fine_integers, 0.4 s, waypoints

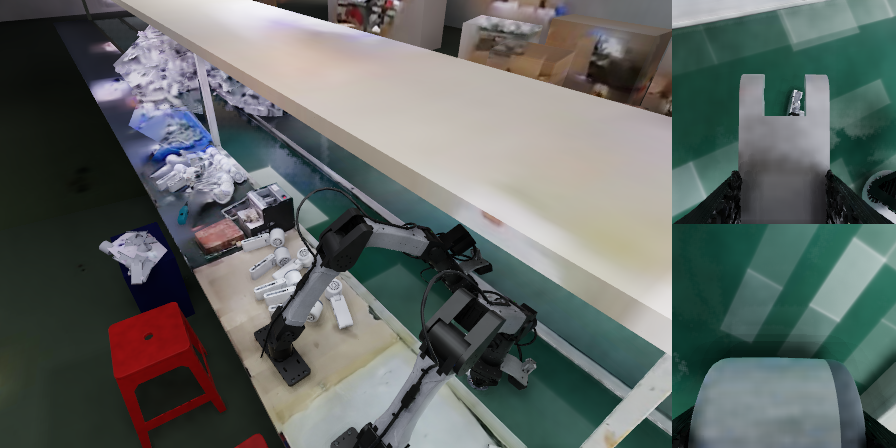R 386 -180 10, -4 5 -100, -90 -44 2, 55. L 498 -41 108, 40 -51 -76, -42 -84 34, 40. Camera -238 -383 931, 47 63 -61, 80 -60 0
38568,-18014,1004,-26454,16497,1010,5480,49789,-4142,10790,25394,-4549,7069,3999

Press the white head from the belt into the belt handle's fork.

39373,-21113,8004,-25347,13428,604,1355,47495,-8046,6290,27202,-8568,6967,0
